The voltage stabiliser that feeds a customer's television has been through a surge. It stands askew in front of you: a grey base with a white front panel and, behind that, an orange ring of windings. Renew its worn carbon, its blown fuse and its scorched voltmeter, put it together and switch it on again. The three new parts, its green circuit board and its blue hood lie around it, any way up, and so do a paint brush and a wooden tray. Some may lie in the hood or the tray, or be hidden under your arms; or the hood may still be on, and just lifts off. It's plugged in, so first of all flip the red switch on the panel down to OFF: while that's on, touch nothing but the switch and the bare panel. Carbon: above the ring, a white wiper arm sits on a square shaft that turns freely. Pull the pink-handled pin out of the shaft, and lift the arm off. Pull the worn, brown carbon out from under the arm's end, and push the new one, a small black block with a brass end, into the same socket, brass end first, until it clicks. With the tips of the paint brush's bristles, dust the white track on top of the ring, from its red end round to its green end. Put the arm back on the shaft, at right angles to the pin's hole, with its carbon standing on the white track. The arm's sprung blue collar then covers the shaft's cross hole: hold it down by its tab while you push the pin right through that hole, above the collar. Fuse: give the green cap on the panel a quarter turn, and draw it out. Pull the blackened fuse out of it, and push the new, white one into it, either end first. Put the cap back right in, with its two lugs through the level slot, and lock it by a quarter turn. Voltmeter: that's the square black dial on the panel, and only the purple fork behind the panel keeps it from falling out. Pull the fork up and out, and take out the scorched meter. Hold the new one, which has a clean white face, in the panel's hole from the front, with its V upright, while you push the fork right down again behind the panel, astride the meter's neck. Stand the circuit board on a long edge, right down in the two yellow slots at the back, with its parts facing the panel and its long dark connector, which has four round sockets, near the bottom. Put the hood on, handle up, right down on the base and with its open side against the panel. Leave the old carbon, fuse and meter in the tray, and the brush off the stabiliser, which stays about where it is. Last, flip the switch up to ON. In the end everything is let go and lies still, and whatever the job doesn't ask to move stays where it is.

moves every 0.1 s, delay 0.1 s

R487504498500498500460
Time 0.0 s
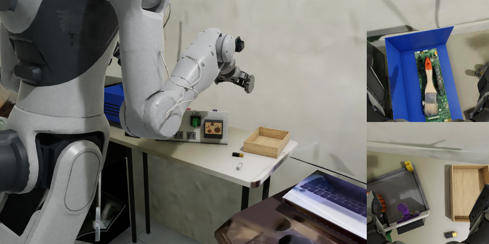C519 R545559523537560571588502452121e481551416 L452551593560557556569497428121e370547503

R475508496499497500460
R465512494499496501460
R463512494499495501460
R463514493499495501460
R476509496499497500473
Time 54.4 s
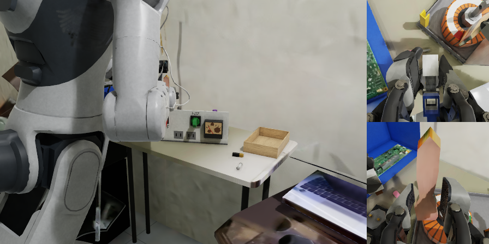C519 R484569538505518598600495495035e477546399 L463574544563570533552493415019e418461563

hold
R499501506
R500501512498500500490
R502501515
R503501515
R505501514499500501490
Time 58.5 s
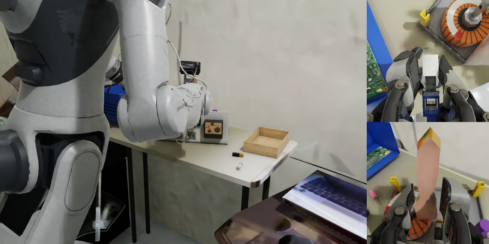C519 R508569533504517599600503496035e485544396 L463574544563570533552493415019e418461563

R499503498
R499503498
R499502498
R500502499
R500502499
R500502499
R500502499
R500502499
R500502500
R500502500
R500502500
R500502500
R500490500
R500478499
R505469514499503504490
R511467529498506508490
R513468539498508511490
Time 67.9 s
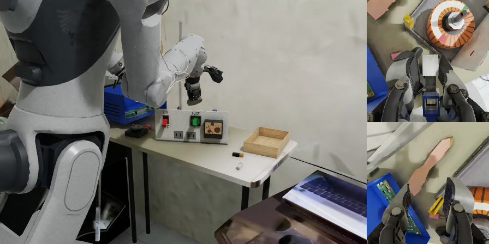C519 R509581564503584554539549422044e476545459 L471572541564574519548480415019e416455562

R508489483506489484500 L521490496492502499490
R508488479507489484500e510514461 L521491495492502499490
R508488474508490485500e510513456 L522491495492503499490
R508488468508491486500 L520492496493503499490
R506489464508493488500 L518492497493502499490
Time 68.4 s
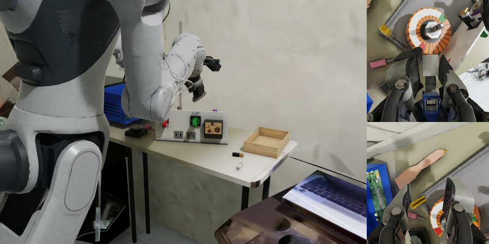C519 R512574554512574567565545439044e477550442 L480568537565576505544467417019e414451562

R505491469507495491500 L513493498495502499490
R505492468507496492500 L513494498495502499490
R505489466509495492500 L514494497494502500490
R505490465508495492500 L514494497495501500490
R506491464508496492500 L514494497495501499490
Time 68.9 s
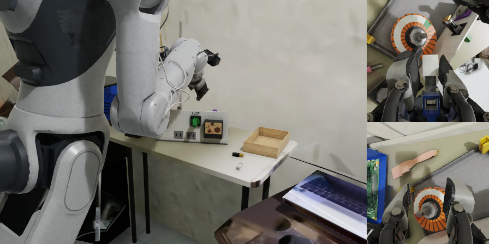C519 R514568539515560579577543452044e475551419 L487565536566575495542458419019e413450562

R505489464509495491500 L514494496494502499490
R505491464507496491500 L514495497494502500490
R505491464509496491500 L516494496493502500490
R504489463512494491500 L518493495492502500490
R504497472507496494500 L513495497495501499490
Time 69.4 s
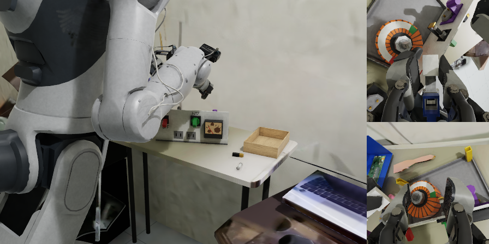C519 R515560523515540590587538468044e471545398 L494563533565574483538449423019e413451562

R504500480509497495500 L513495497494501499490
R503495485515496495500 L516494494492503500490
R504502484516497496500 L520492495491503500490
R505504488517497496500 L521492494491502499490
R504505492517497497500 L520493493491502499490
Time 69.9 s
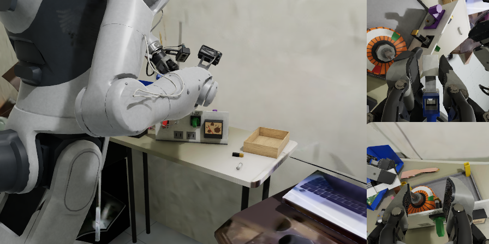C519 R516557516512513598592536485044e469539387 L502559530565570471535438430019e414454563

R505506494517497497500 L520493493491503500490
R505504497515498498500 L523491493490503500490
R504504498512499499500 L524491493490503499490
R503502500510499499500 L521492493491503499490
R502502500508499499500 L517494494492502500490
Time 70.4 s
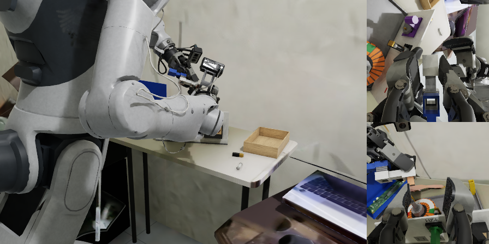C519 R517558514508487599594535497044e470540389 L512555527563564456531427439019e417459563

R503501500507499499500 L514495495494502500490
R502501500507499499500 L511496496495502499490
R502500500506499499500 L509497496496501499490
R502500500505499499500e516501500 L508498497497501500490
R502500500505499499500e518500499 L507497496497501500490
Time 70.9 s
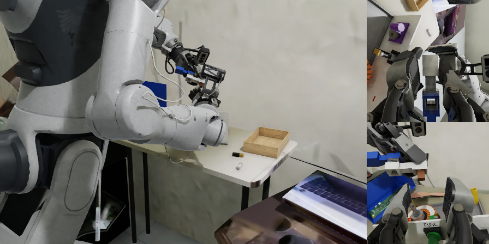C519 R518557514506476597594533502044e472542392 L517554525562560449530422445019e419464562

R501502500504498499500 L507497497497501500490
R501501500504499499500 L507497497496501500490
R502500500503499499500 L506498497497501500490
Re510499499 L503499498
Re509498498 L501499498
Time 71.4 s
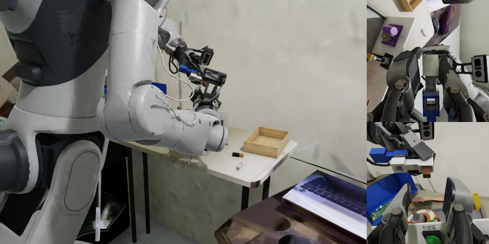C519 R518558514504470595595532506044e477543393 L520553524561558446529420448019e421466562

hold
hold
hold
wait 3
R500498506500501500486
R500496511501501500486
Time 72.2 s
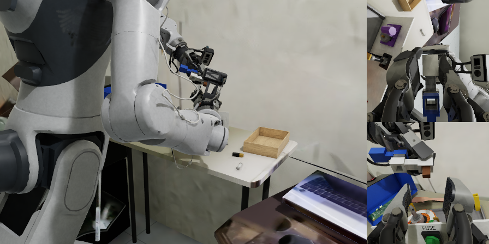C519 R519558514504471595595531505039e479543393 L520552524561558445529420448019e421466562

R499494512501501500491
R499496509
R499497507e506501501
R499497507e508500501
R499497507
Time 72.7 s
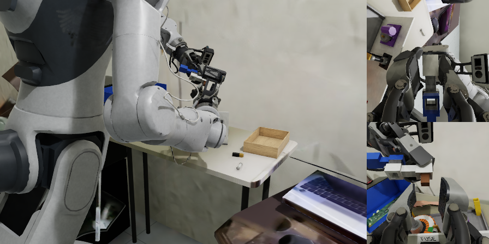C519 R519556519506470595595532505031e479544395 L520552524561558445529420448019e421466562

R499497507
R500497507
R500498504
R499499502
R499500501500500500469
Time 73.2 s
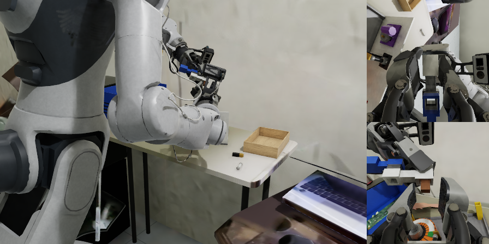C519 R519555521505470595595531505031e481544396 L520552524561558445529420448019e421466562

R499499501500500500469
R499499501500500500482
R500500500500500500489
R500500500500500500489
R500500500500500500489
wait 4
R499502496
R499505493
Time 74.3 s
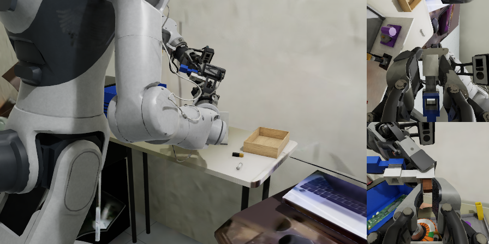C519 R518555521505469595595531505011e480544395 L520552524561557445529420448019e421466561

R498509486
R498513481 L501500503
R503515480494501499490 L501500503
R508514482488501499490
R513509484484501498490
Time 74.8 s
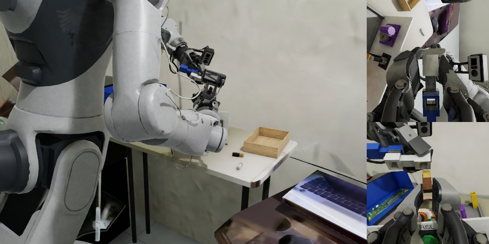C519 R520561513506477597595531501011e481541390 L520552524561557445529420448019e421466561

R515507486482501497490
R521506491482501497490
R525506495482501497490
R529505503484501497490
R531505508486500497490
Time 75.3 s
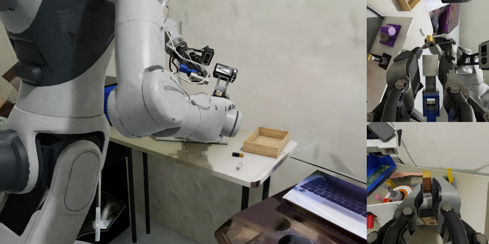C519 R531566509509509599596526489011e486536384 L520552524561557445529420448019e421466561

R531504511489500497490
R533504512489501497490
R534507512488501498490
R534505513489501498490
R534506513488501498490
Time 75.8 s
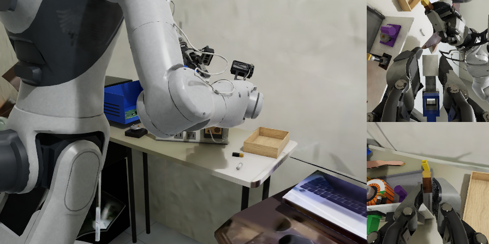C519 R548570514511530595596521482011e499536389 L520552524561557445529420448019e421466561

R534506513488501498490
R535505513488500497490
R534510510487501497490
R534513508486501497490
R527512506489501498490
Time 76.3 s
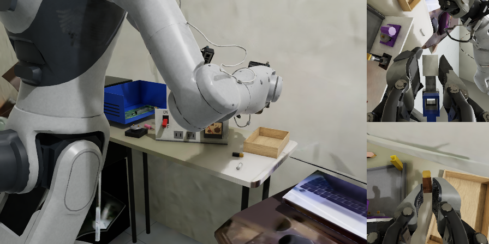C519 R564577519514551585596513477011e511536399 L520552524561557445529420448019e421466561

R525515504489501498490
R524524500486501498490
R521520500488501498490
R518521500490501498490
R516526499489501498490
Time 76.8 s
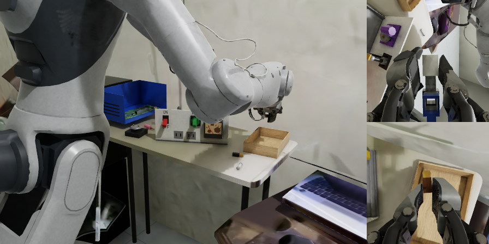C519 R575586519517566573596504473011e518535409 L520552524561557445529420448019e421466561

R511523499492501499490
R506519501496500500490
R502519500
R500519500
R500513501
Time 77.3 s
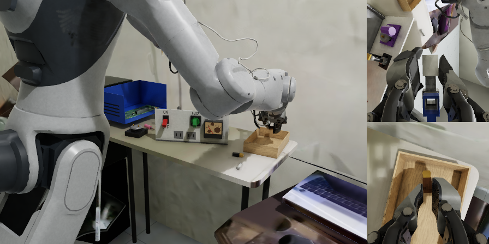C519 R579597518518572567596501472011e520536414 L520552524561557445529420448019e421466561

R499511501
R499509501
R499509500
R499508501
R499507501
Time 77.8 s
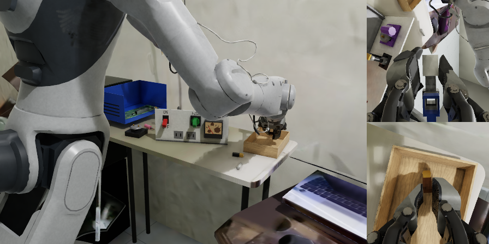C519 R579602518518572567596502472011e519537416 L520552524561557445529420448019e421466561

R499508501
R499508501
R499505501
R499502501
R499500500
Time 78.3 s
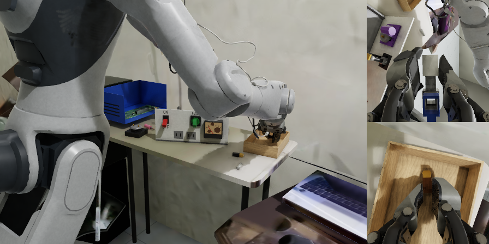C519 R579604518518572567596502472011e519537417 L520552524561557445529420448019e421466561

R499500500
hold
R499500500499500500515
R499500500499500500515
R499499501500500500513
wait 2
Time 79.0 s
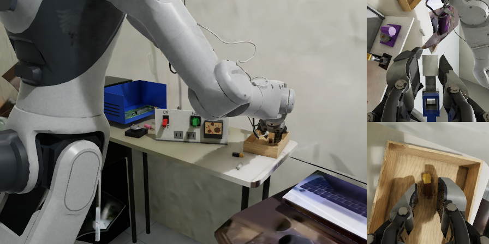C519 R579604518518573566596502472025e519537416 L520552524561557445529420448019e421466561

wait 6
R498493496
R497485491
R498476483
R498471479
R498473481
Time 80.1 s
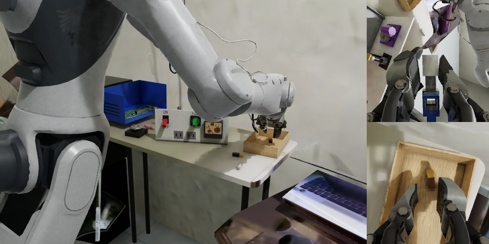C519 R577595514518572567596503472025e519536411 L520552524561557445529420448019e421466561

R498478484
R499489490
R501497495
R501501497
R501501498
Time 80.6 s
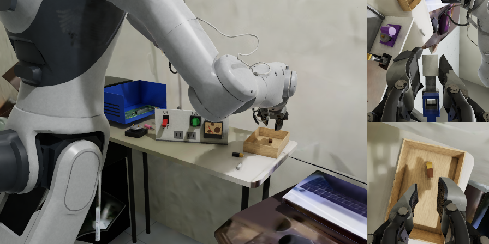C519 R576590510518572567596502472025e521531404 L520552524561557445529420448019e421466561

R501501498
R501501498
R501501498
R501501498
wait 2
Re510489495
Re519479491
R502499499e524472491
R503499499e524470493
R503499499e524469496
R503499498e523468499
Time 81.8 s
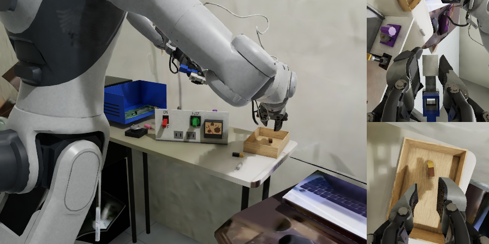C519 R575590511518572567596503471025e529521402 L520552524561557445529420448019e421466561

R503498498e522468501
R503498499e521468504
R503497500e520467507
R504496500e519467510
R505495501e517467512
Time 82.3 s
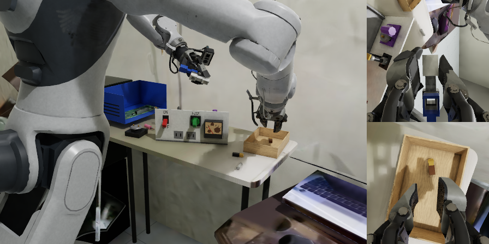C519 R575591510517573566596503472025e539506404 L520552524561557445529420448019e421466561

R505495501e516468515
R505494502e514468517
R505494502e513469520
R503494504e511470523
R503494505e509474522
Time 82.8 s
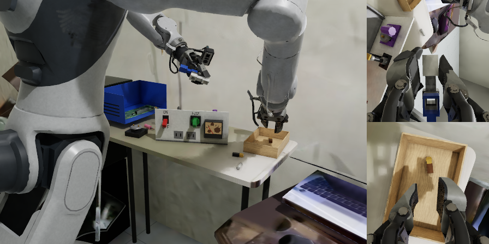C519 R576591509518573566596503471025e545492411 L520552524561557445529420448019e421466561

R502495505
R501496504
R500498502
R500498502
R500499502
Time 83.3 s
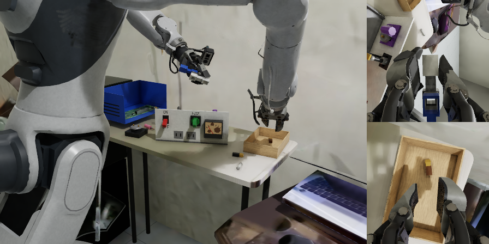C519 R576590510518573566596502472025e547487415 L520552524561557445529420448019e421466561

R500499502
R500499502
R500499502
R500499501
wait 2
R495500498499507501525
R489501494498514503525
R481502493498516506515
R481502492498517506500
R481503492497517506500
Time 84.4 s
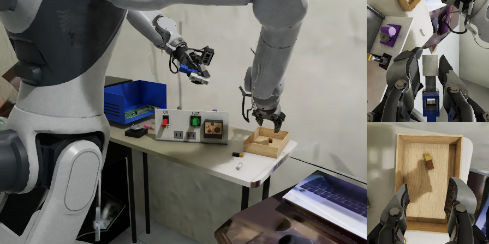C519 R572591507529576558586505450049e547487414 L520552524561557445529420448019e421466561

R481503492497517505500
R481503493498517505500
R479504494498517506500
R480503494498516506500
R480503494498516505500
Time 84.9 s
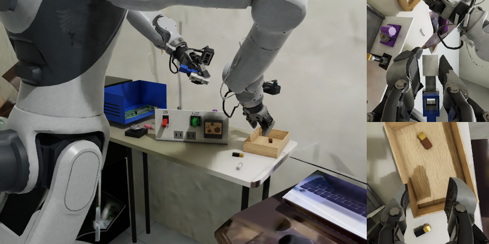C519 R565592503539581543565509424049e547490415 L520552524561557445529420448019e421466561

R481503493497517505500
R479504494497516505500
R480503495498516505500
R480504494498516506500
R481504493498517506500e500506513
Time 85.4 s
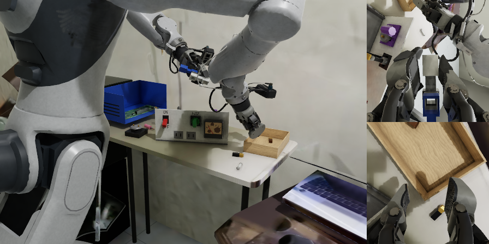C519 R557593498543586526537509407049e547495418 L520552524561557445529420448019e421466561

R481504493498517505500e501504515
R483502495497516504500
R483501496497516505500
R482503494498516505500
R483503494498517504500e501498518
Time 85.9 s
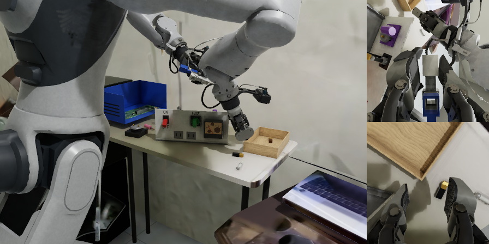C519 R549594494541591508505506400049e546497424 L520552524561557445529420448019e421466561

R489503497498510503500e503492516
R494499500499507501500
R493500497499510502500
R491501496498510503500
R494501499499506502500e501494510
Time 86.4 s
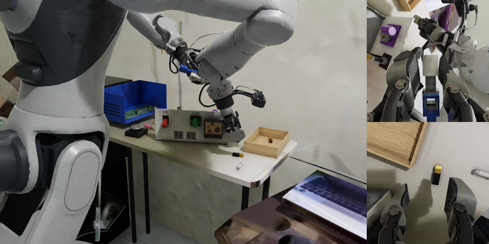C519 R544595491536593497485503401049e547497429 L520552524561557445529420448019e421466561

R495501499500505501500e502492510
R496500499499505501500
R495500498499506501500
R495500498499507502500
R494500498499507502500
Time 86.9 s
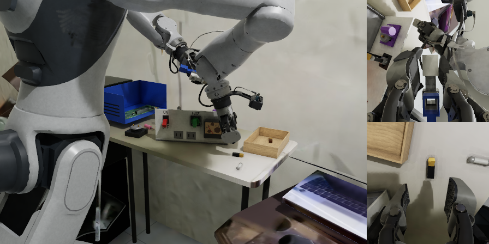C519 R541596490533594492474501403049e547495433 L520552524561557445529420448019e421466561

R497501500500504501500e500495507
R498501500e501495505
hold
hold
hold
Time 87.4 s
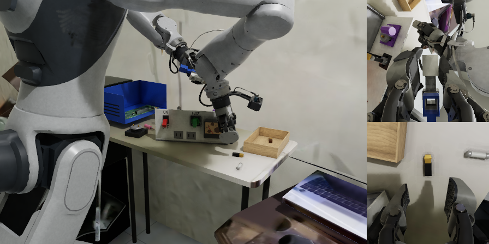C519 R540596490532594490470500404049e547495434 L520552524561557445529420448019e421466561

hold
R499510500500500500479
R499518499500500500479
R499520497499500500487
R499517497
R500514499
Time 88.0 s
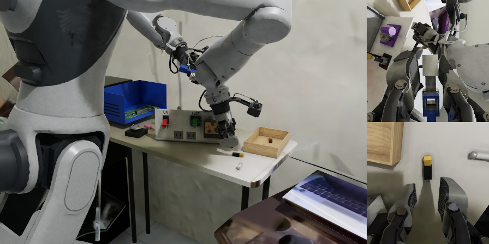C519 R540602490532594491470501405029e546497436 L520552524561557445529420448019e421466561

R500512499
R500509499
R500508499
R500508499
R500506499
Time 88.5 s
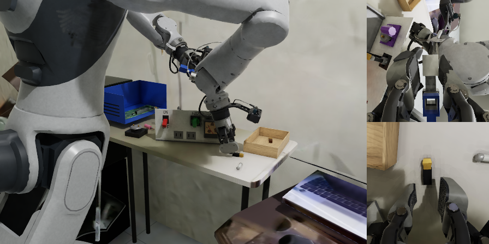C519 R540607490532594490470500405029e546499437 L520552524561557445529420448019e421466561

R500506499
R500507499
R500506499
R500503499
hold
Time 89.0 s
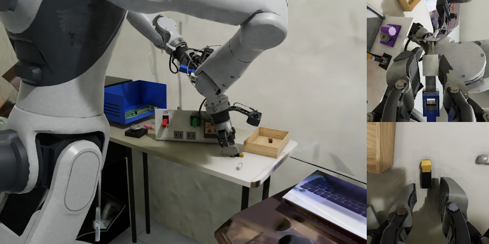C519 R540609489532594490470500405029e545500438 L520552524561557445529420448019e421466561

R500501500500499500471
R500501500500499500471
R500501499500500500483
R500501499500500500490
R500501499499500500490
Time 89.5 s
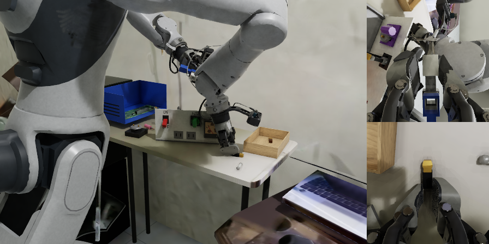C519 R540609490532594491471500404011e545500438 L520552524561557445529420448019e421466561

R499501499499500500490
hold
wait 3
R500487499
R500474499
R500466505504494498490
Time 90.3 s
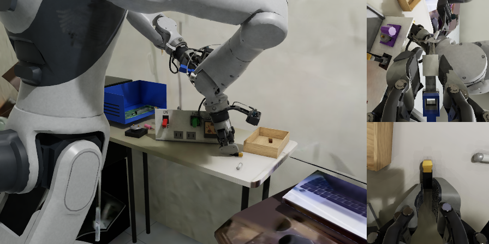C519 R540605489531594489471499404011e546498436 L520552524561557445529420448019e421466561

R498465508506488497490
R494473506507484497490
R494480507508483497490
R491486505507482498490
R492486506507482497490e502487486
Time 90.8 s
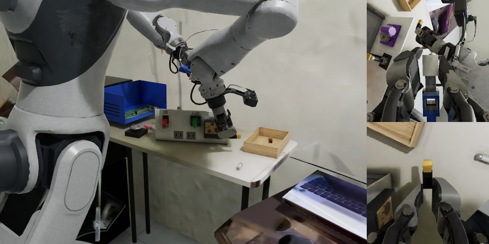C519 R537593493537592510499512401011e548492428 L520552524561557445529420448019e421466561

R492486506507483497490e502486487
R493485507507482497490
R493486506507482497490
R492486505507483497490
R492486505507483497490
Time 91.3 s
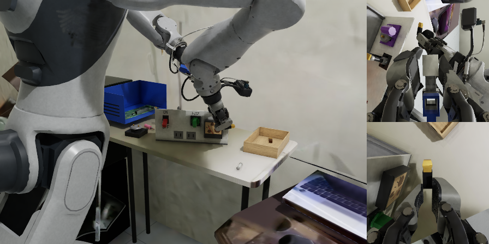C519 R532586497534588534532523408011e548487420 L520552524561557445529420448019e421466561

R492486506507482497490
R493486506507482497490e498485484
R493486506507483497490e498485485
R494485507507483497490
R493485506508483497490
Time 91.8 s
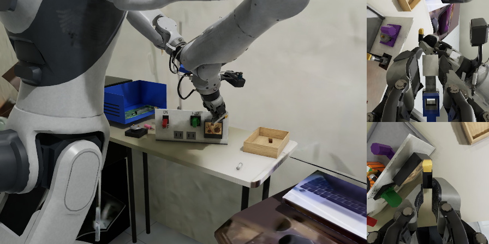C519 R527580501524580554561531427011e547482412 L520552524561557445529420448019e421466561

R494485506508483497490
R493486506507483497490
R494485507507483496490
R494485507508483496490
R495486507508483497490
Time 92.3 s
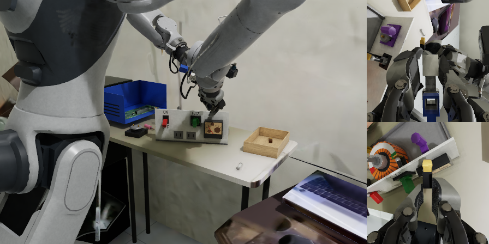C519 R522573504507571570583535456011e544480403 L520552524561557445529420448019e421466561

R496486507507483497490
R497486507507483496490
R496485508508483496490
R496486507508484496490
R496486507507483496490
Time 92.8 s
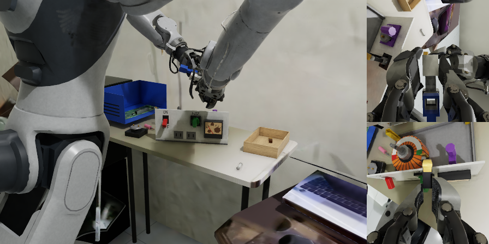C519 R518566507486561578594534490011e542479397 L520552524561557445529420448019e421466561

R499487511505487497490
R502487515504492498490
R501491511503496498490
R500497504
hold
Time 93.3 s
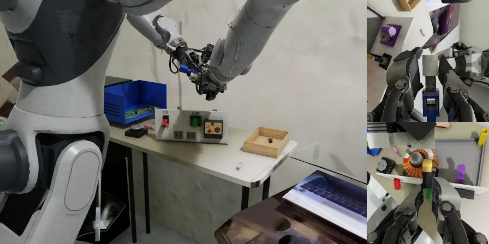C519 R517562511477557579595531505011e543477400 L520552524561557445529420448019e421466561

hold
hold
R499497504
R498494507500499500490
R499493509
R500494509
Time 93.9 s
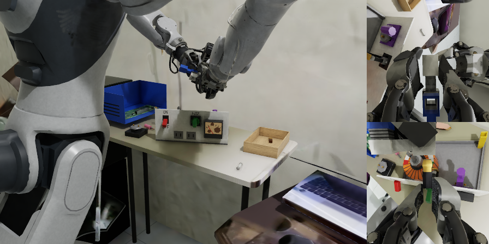C519 R517560514477557579595531505011e543476402 L520552524561557445529420448019e421466562

R501495509
R502495509
R502495508
R501495508
R501495507
